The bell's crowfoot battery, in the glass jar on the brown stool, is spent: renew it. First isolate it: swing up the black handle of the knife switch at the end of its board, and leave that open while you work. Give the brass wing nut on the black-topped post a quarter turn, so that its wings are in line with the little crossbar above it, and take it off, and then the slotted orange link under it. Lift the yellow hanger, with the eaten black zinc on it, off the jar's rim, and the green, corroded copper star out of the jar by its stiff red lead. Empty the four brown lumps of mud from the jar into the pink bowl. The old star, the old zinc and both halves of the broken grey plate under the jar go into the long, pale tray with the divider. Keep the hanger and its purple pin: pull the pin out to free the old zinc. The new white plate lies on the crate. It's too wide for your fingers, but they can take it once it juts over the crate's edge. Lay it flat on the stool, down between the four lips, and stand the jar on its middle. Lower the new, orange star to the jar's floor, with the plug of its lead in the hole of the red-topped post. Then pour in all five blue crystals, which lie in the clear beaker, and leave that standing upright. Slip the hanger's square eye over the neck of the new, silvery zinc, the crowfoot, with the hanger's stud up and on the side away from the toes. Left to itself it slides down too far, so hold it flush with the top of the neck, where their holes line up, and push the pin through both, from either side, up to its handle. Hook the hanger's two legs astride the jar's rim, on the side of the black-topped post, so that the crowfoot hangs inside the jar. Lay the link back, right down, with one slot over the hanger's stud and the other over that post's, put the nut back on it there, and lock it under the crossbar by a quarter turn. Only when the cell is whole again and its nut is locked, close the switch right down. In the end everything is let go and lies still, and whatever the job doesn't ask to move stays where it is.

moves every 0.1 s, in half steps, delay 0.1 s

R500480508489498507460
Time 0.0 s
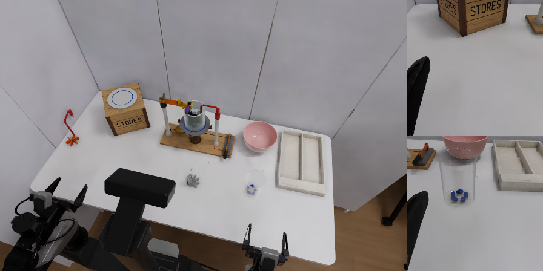C554 R550700305526502597597497474097 L390699346525503597597502475098

R500460516481494515460
R503438549466492521460
R498436577453488527467
R496452604446488524479
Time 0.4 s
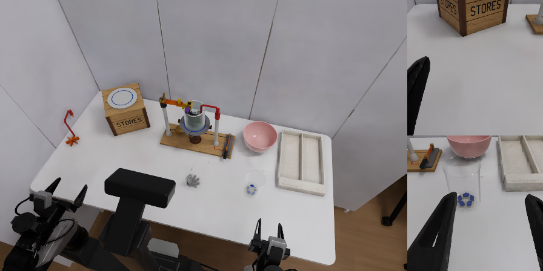C554 R551691309523515596597505476046 L390699346525503597597502475098

R497466621444490523492
R506488633445500521500
R496504642447496518500
R480528644450494513500
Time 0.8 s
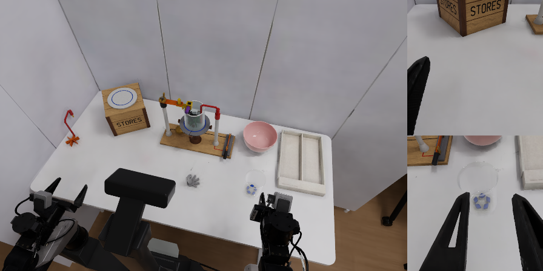C554 R550682327515542590597512478032 L390699346525503597597502475098

R475542641453494510500
R464560629454492508500
R465568617460496504500
R461578605463496501500
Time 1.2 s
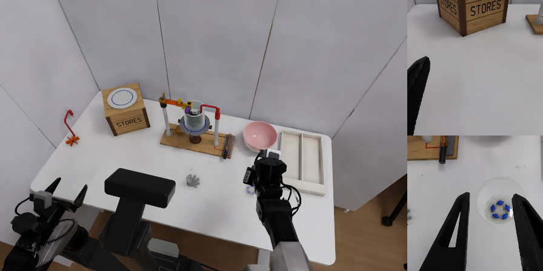C554 R546686351510564576596514477032 L390699346525503597597502475098

R457584598465496501500
R454592591465496501500
R452596585467496498500
R451604575468498498500
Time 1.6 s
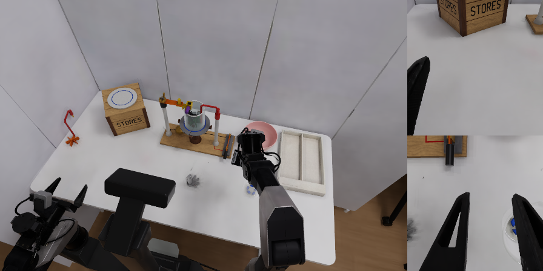C554 R539698369508577563596510475032 L390699346525503597597502475098

R449610567470498497500
R449616557472496495500
R449618551472496495500
R458600536476498496500
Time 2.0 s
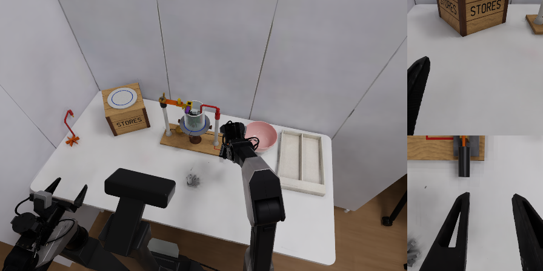C554 R529718383509587548597504474032 L390699346525503597597502475098

R467582525482498494500
R482548511489498497500
R490522503
R498506499
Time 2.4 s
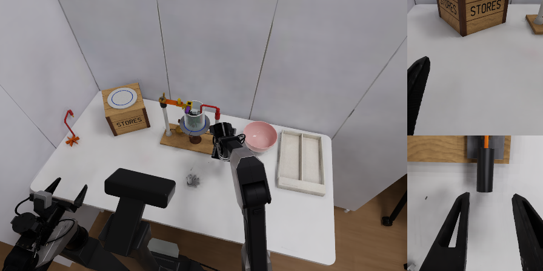C554 R525728386511591541597500475032 L390699346525503597597502475098

hold
hold
R500518506
R504534514
R505546517
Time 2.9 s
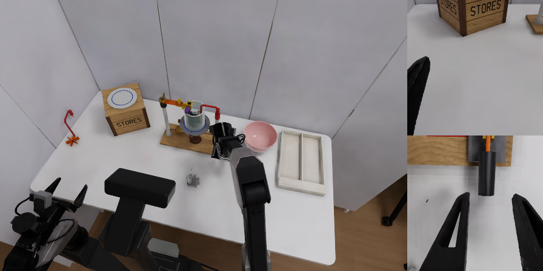C554 R525729387510590542597501475032 L390699346525503597597502475098

R504552515
R506536509
R504520501
R504508499
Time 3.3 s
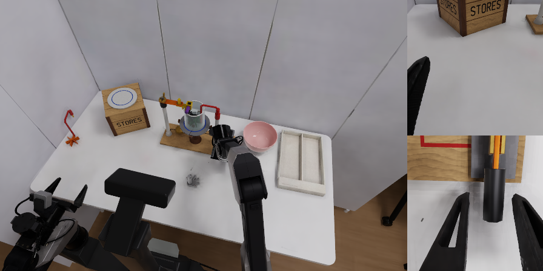C554 R525736390511590541597500475032 L390699346525503597597502475098

R504502499
R504502499
hold
hold
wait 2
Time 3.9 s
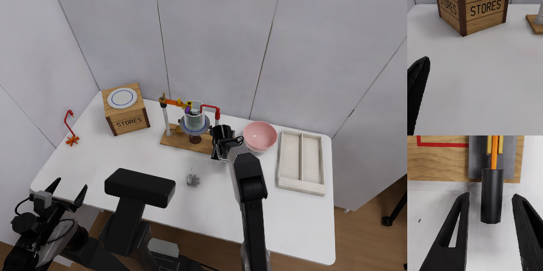C554 R525736390510591541597500475032 L390699346525503597597502475098

R501498502500500500495
R499496502500500500495
R499498502500500500492
R499498502500500500492
R499500502500500500492
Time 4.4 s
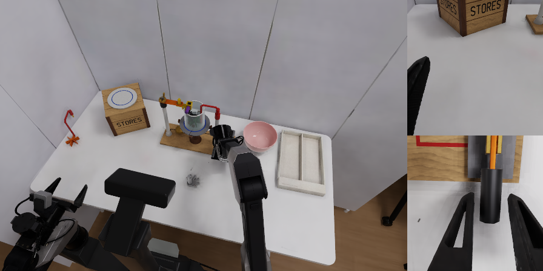C554 R526736390510591541597500475022 L390699346525503597597502475098

R501500502500500500492
R499500502500500500492
R500500500500500500492
R500500500499500498494
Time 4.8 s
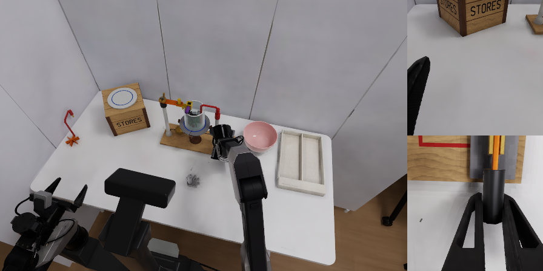C554 R525736390510591541597501475014 L390699346525503597597502475098

R502500499501500498495
R500482500506500498495
R499462502512500497506
R500444508515500496500
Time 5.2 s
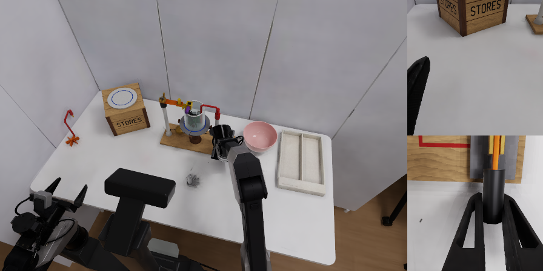C554 R525735390510590542597500475014 L390699346525503597597502475098

R502430516519500495500
R503432520520500497500
R504432524522500496500
R508434529522500496500
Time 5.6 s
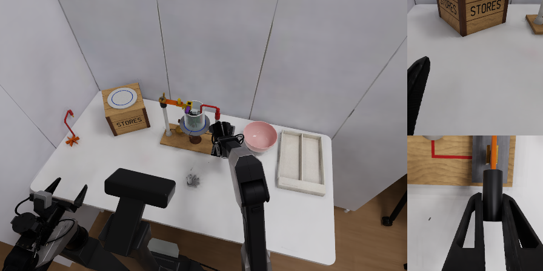C554 R526726392513586549597500475014 L390699346525503597597502475098

R511436532522500496500
R509454525516502498514
R506470515510502499508
R501486504
